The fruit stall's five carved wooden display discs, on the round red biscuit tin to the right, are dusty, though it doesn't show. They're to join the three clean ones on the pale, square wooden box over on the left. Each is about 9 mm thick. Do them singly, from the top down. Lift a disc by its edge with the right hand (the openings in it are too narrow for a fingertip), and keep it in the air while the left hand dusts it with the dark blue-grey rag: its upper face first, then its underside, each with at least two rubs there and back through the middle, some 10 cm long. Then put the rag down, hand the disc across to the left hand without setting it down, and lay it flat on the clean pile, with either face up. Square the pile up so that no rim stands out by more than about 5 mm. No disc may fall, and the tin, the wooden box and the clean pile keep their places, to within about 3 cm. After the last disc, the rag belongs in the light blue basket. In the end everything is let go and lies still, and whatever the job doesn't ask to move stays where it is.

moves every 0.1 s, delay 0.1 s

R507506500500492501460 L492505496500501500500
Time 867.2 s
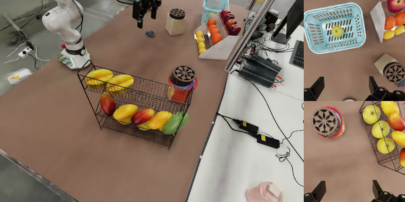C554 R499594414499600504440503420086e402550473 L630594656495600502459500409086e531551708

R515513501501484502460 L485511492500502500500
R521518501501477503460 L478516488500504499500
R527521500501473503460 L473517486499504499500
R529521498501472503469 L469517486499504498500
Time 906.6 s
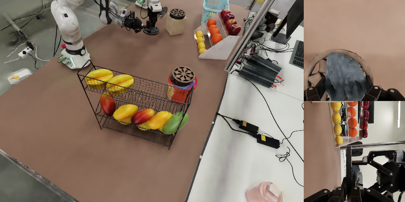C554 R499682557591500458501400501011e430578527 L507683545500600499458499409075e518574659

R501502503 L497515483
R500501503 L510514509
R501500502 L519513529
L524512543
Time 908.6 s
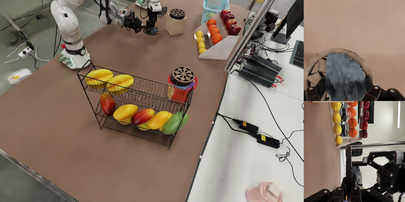C554 R499682557591500458501400502011e430579527 L507683544500600498458498409075e518574659

R501502503 L498515483
R501501503 L510515509
R501500502 L519513529
R501500502 L524512543
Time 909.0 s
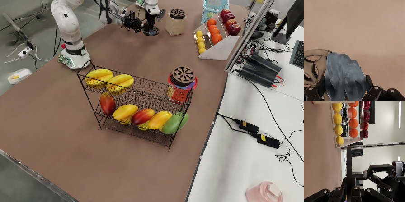C554 R499682557591501459502400501011e430579527 L506684541500600499459499409075e517578656

R501499500 L526512553
R500499498 L525511560
R500499497 L523510564
R500498496 L520509566
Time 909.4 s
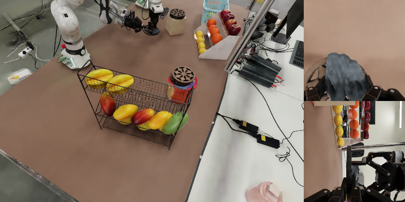C554 R499683558591502459502400500011e430579527 L514684551502600499460500408075e519572662

R500499496 L518509567501502502490
R500499497 L513509557501502502490
R500499497 L502506558501502502490
R500499497 L492503559501502502490
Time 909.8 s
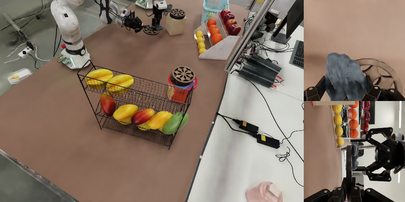C554 R499682558591501459501400500011e430579527 L520684563502600499461500408075e520564671

R500500498 L485501559501503502490
L482500562501503502490
L482500563501502502490
R500502500 L484500559
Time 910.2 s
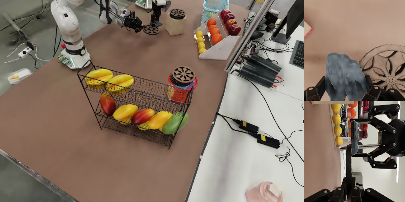C554 R499681557591500458500400501011e430579527 L516683576501600500460500408075e517557680

R500503501 L486508558
R500504501 L487516556
R499505501 L488519550
R499505501 L490528542
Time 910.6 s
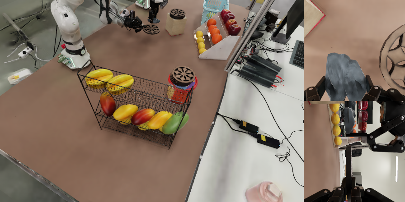C554 R499681557591499458499400501011e430579527 L512686590501600501460501408075e513553687

R499505501 L492535534
R499505501 L493537526
R499505501 L494542520
R499504501 L495547514
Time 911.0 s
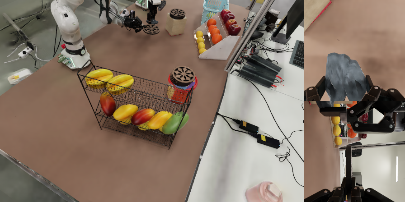C554 R499681557591500459500400501011e430579527 L510695598500600500459501409075e513553687

R500503500 L496547510
L497546508
L496540507
L495534505
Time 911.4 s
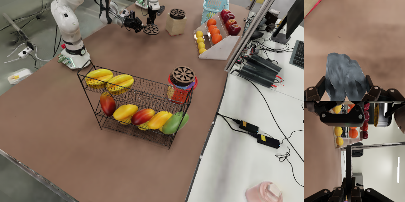C554 R499682558591501459501400500011e430579527 L510707601500600500459500409075e516557681

L495527504
L495522504
L496518503
L497516503
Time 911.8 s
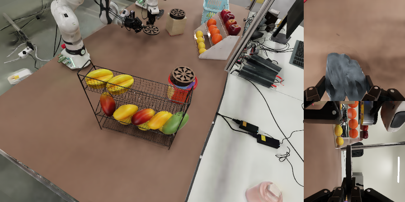C554 R499682557591501459501400500011e430579527 L509714602500600501459501409075e518559677

L497514502
L497514502
L497514501
L498513501
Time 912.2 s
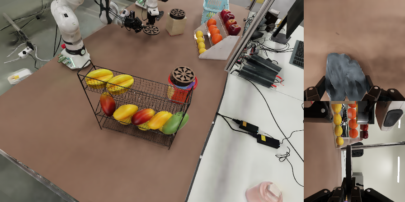C554 R499682557591501459501400500011e430579527 L509716602500600501459501409075e518561675

L498510500499501500514
L498507500499501500511
L498505499499501500511
L497504499499501500507
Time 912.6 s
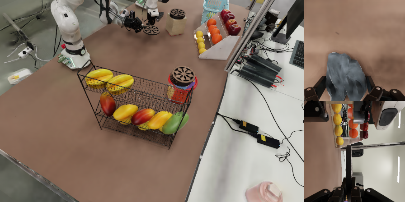C554 R499682557591501459501400500011e430579527 L509718603500600500459500409086e518562674

L498504500
L498505500
L498504501
L499503501
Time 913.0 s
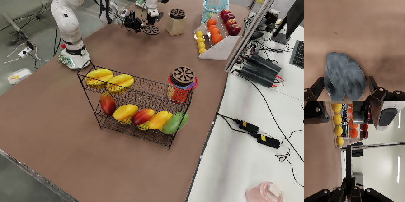C554 R499682557591501459501400500011e430579527 L508719602500600500458500409086e518562673

hold
hold
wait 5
R500499500486500506490 L500484500
R500499500471500513490 L500469500
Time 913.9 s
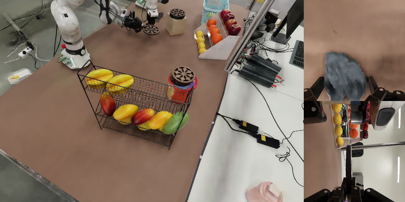C554 R499682557591501459502400502011e430579527 L508719602500600500458500409086e518562674

R500499500461500517490 L500456500
R500499500456500520490 L501446504
R500499500453500521490 L502442508
R500499500453500521490 L502443511
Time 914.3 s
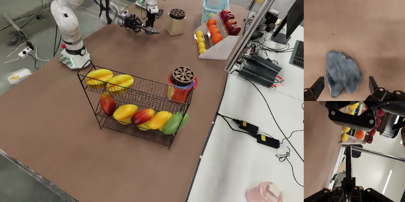C554 R499683557591501459520411541011e430579527 L508708599500600497459498409086e516557680

R499498500448500523490 L503444510503501500464
R499497501444500525490 L503446508503501500464
R498497500453500521490 L502457507503501501466
R498496500449501522490 L503459500503502501477
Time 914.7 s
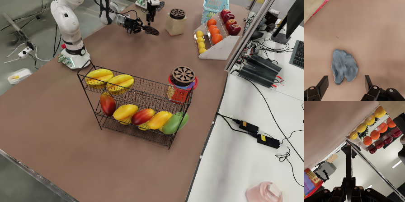C554 R499683557591501459536449578011e429578528 L509693598502600497460498408063e512552690

R498496500443501525490 L503460492503502502487
R498497500455501519490 L504460483503502502500
R499497500473501512490 L504461476503502502500
R499497500487501506490 L504464471503502503500
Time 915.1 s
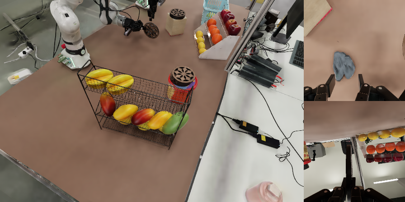C554 R499683557591501459541494591011e428578529 L511682593503600497460498408050e510550694

R499497500493501503490 L503467468504502503500
R499497500496501501490 L504470465504502503500
R499497500497501501490 L504473462504502504500
R499498500 L504477460504503503500
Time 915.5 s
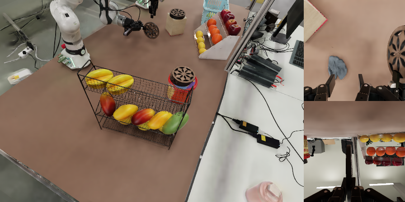C554 R499683557591501459541500591011e428578529 L513672584503600496461498408050e511551692

R499498501 L504479458504503503500
L501483456504503503500
L497485454504502503500
L495492466504502502500
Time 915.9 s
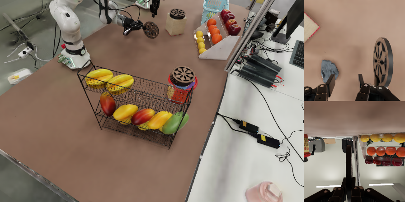C554 R499682557591500459541501591011e426577529 L515665572502600496460497408050e514554686

L491495467504502502500
L488498470504501502500
L488497471504501502500
L490498479504501502500
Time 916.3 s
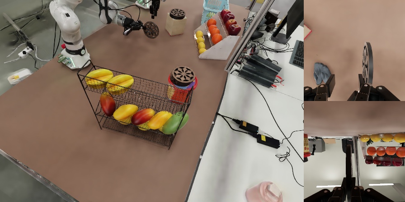C554 R499682557591500458542501591011e426577529 L513663563502600496459497409050e516558679

L491499482504501502500
L492500484504501502500
L492500485504501501500
L492500487503500501500
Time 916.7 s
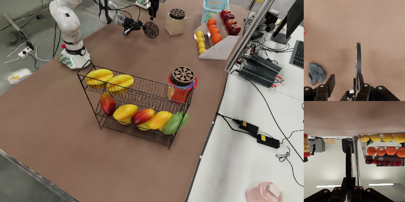C554 R499682557591500458542501591011e426577529 L511663558501600497459498409050e517561675

L493500488503500501500
L493500490503500501500
L494499491504501501500
L495499491504501501500
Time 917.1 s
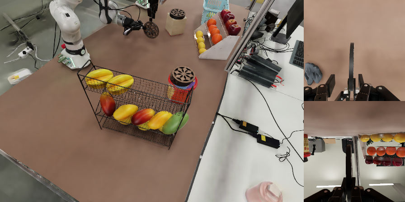C554 R499682557591500458542501591011e426577529 L509664554501600497459498409050e517563672

L496499493503501502500
L497499496503500502500
L498500499503500501500
L498499500503501501500
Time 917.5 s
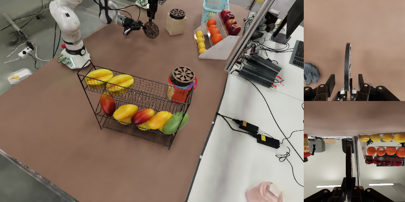C554 R499682557591500458542501591011e426577529 L509664552501600497459498409050e517564670

L498499501503501501500
L498499501503501501500
L498499500503501501500
L498500499
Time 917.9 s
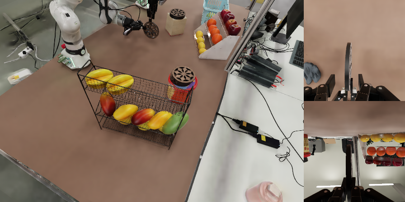C554 R499683557591501458542501591011e426577529 L509663553501600499459500409050e517564669

L498500499
hold
hold
hold
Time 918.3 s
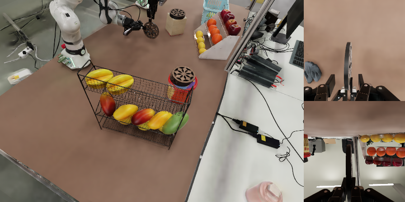C554 R499683557591501458542501591011e427577529 L509664552501600500459500409050e517565668

hold
hold
hold
hold
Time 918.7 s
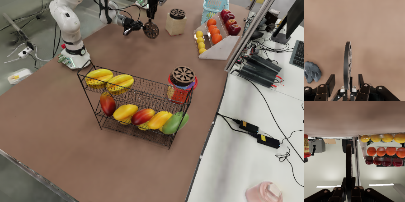C554 R499683557591501458542501591011e427577529 L508664552500600500458500409050e517566668

L501514503
L502529504
L502529504
L503528502
L503523500
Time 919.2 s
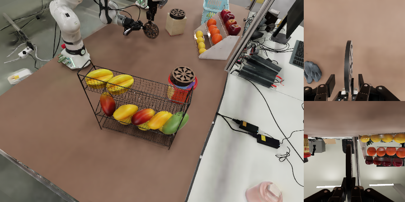C554 R499683557591501458542501591011e427577529 L508670554499600503458502409050e518567667

L504515499497500499500
L504510499497500499500
L504506499497500499500
L505505499497500498500
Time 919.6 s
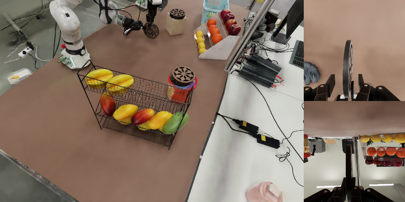C554 R499683557591501458542501591011e427577529 L508672554499600503458502409050e518568666

L504505499496500498500
L504505499497500498500
L504504501497499499460
L504502502498499499460
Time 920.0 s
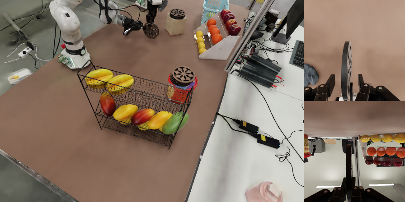C554 R499683557591501458542501591011e427577529 L508674553499600501458500409047e519568666

L503499503499499499460
L502497503500499499463
L500496503500499499473
L500497501500499500483
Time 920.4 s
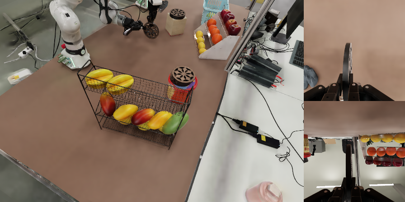C554 R499683557591501458542501591011e427577529 L509674553500600500458500409011e519567666

L500498501500499500489
L500498501500499500489
L500499501500499500489
hold
hold
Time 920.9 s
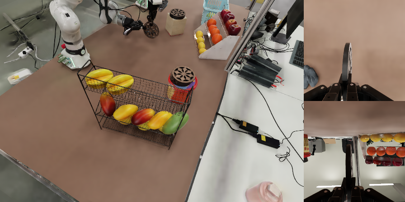C554 R499682557591500458542501591011e427577529 L509674553500600499458500409010e518567667

hold
hold
R500501499500500500522
R500501499500500500522
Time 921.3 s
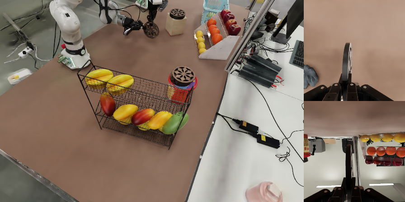C554 R499682557591500458542501591011e427577529 L509674553500600499459500409010e518567667

R500501499500500500521
R500500500500500500513
L497501499
R500499502 L497501499
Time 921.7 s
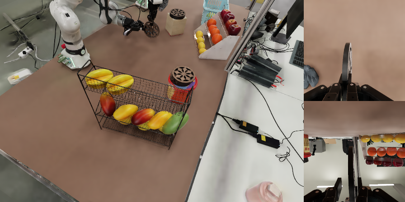C554 R499683557591501458542501591032e427578529 L509673554500600499459500409010e518566667

R500499502 L497501499
R500499502 L497501499
R500499502 L497501499
R500499502 L498501499
R500499502 L498501499
R500499502
R487499507 L505495496
R475499513 L512489493
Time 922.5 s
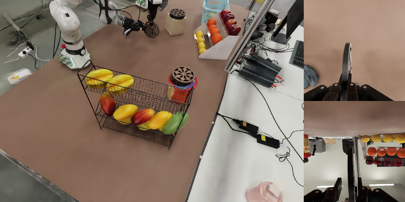C554 R499683557591501458542501591032e426577530 L509673554500600499459500409010e518566668

R470495498 L517483500
R470493479 L521478507
R476491464 L520476514
R486487451 L518474521
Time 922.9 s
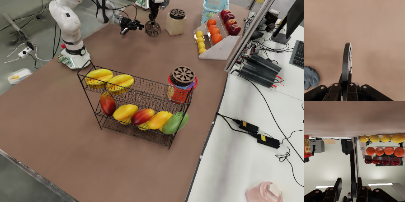C554 R491683557591501459541501591032e425576530 L513670553500600499460499408010e519565669

R492483446 L516475527
R496482446 L513477531
R502484446504503504500 L512478534
R507486447507505507500 L511479537
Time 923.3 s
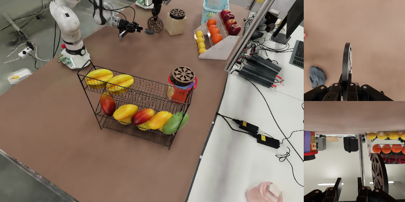C554 R490680543591499458542501591032e422570525 L517663558500600499460499408010e518561675

R510487450509506509500 L509480536
R515485451510506509500 L508482535504504497490
R517486451510506510500 L506484534507506493490
R516487454509506509500 L504486530508507492490
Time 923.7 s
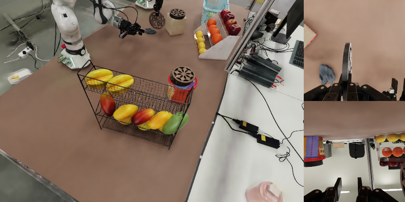C554 R495678530588510453548496588032e418562515 L519658567502600502459502409010e517557681

R518487454508505510500 L506487527510508489490
R519487456507505510500 L507487525511509486490
R519487459507504510500 L507488522511508486490
R520487459507504510500 L507486519511508485490
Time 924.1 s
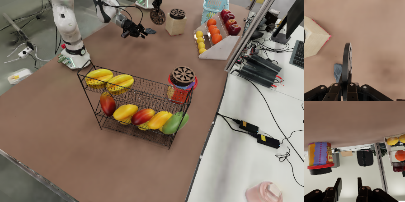C554 R501675517582521447555491583032e411556506 L520656575513599511453516413010e514556683

R521487458507503510500 L507484517511508485490
R520488460507503510500 L508484514510507485490
R520488459507503510500 L508484513511507485490
R520489459507503510500 L508484513511507485490
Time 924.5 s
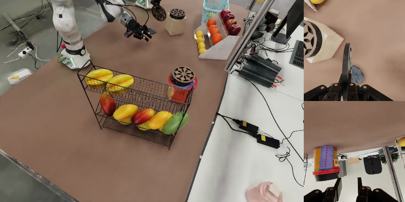C554 R507673505576533444561489578032e405552499 L521653581527594520449532420010e512555682

R519489462507503510500 L507486512511506486490
R521489462508503510500 L507487511511506486490
R523489462508503510500 L507488511511507485490
R523489464508503509500 L507489510511507486490
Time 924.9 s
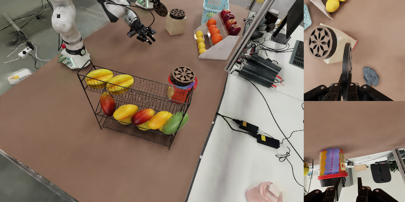C554 R513671493570543443567488574032e401550493 L522649587541587528449547428010e510556682

R523490462508503510500 L506488510511507486490
R523490462509504510500 L507488510511507485490
R522491464509504510500 L507488509511507486490
R523491464509505510500 L508489510512508486490
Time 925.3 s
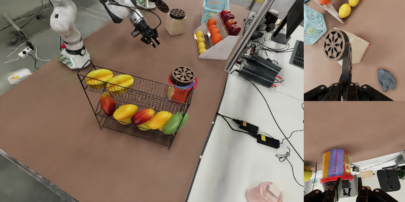C554 R520668481563553444571488569032e400549490 L524647593554577534452561438010e508556680

R524491464509505510500 L509490511512508486490
R523492466509504510500 L510491510512508486490
R525494464509504510500 L513494511512509486490
R526496463510504510500 L515496512513509485490
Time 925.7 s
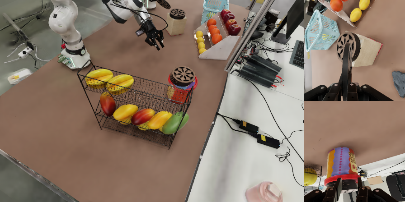C554 R525664470555562444577488563032e401549487 L525645597566565537457573448010e506558678

R527498465510504510500 L516498513513509486490
R529498464510503510500 L517501511513509486490
R530498464510503510500 L518503510514510486490
R530498465509503509500 L518503508513509486490
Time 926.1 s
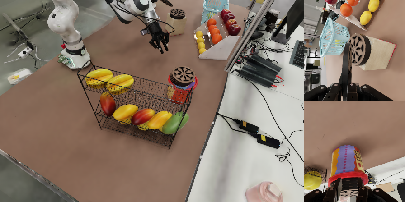C554 R531662458545572447582490556032e405550484 L529646601576552539464584459010e505559676

R531497464510503508500 L519505506513509485490
R532497463510503508500 L519506504514510485490
R532497464510502508500 L518506503513509486490
R533497462509502508500 L518507502514509486490
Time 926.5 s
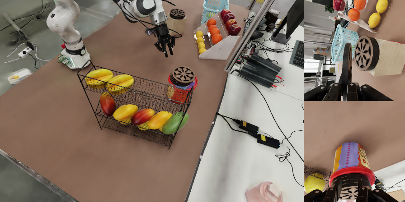C554 R537661448537579451586491550032e410552481 L534648603584539538472591470010e505561673

R532496460509503509500 L519507501514509485490
R530497461508504509500 L519506500514509485490
R531496461508504509500 L518507500514509485490
R531497462509504509500 L517507500514509485490
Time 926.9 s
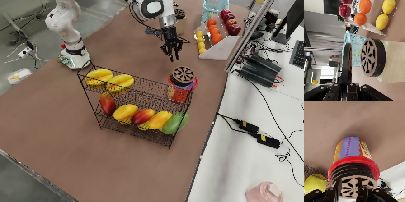C554 R544658435527586457590494544032e417556477 L539652605592521534484597484010e504565668

R530497465509503509500 L516506500513508486490
R525499474507502507500 L512503499510506489490
R523500478506501506500 L511502499508505492490
R521500483506501505500 L511501498506504494490
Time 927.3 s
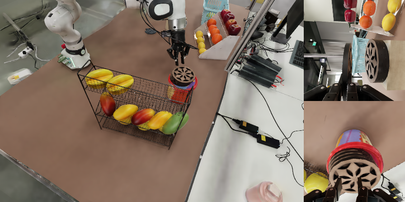C554 R549657426520590461592497540032e424560474 L542655606595509531492599493010e504568665

R519500484506500505500 L511500498505503495490
R517499485505500504500 L510500498505503495490
R515499487505500504500 L509500498504503496490
R513500489505500504500 L507500498504503496490
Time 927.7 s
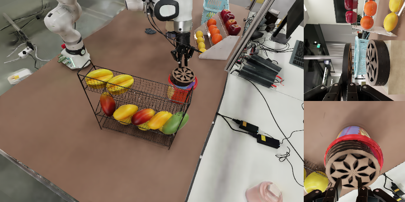C554 R553656421515592463593499537032e429564471 L545657606595505529496600496010e504569663

R512500491505499503500 L506500498504503496490
R511500492504499503500 L506500498504503496490
R510500492504499503500 L507500497503502496490
R509501493504499503500 L506500497503502497490
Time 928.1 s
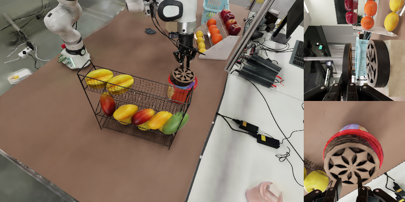C554 R555656419513593465594501535032e432566470 L547657607596503528497600498010e504569663

R508501495504499502500 L505499497503502497490
R507502497504498501500 L503498497502502497490
R505502499503498501500 L503497497502502498490
R504501500503498501500 L502497496502502498490
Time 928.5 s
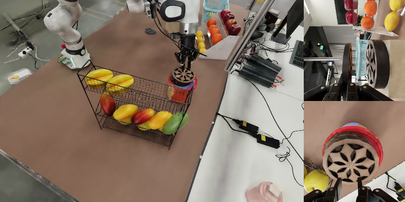C554 R556656417512593465594501534032e434568469 L547658607596502528498600499010e504570662

R503501501503498501500 L502496496502502498490
R503501501503498501500 L502497497502501498490
R503501500503498501500 L501498499
R502501499
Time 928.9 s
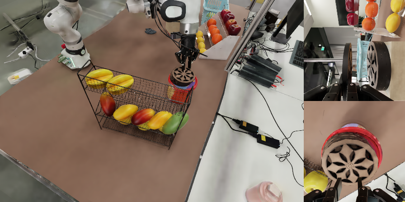C554 R556656418512594467593501536032e434568468 L548657606596501527499600500010e504570662

hold
hold
hold
hold
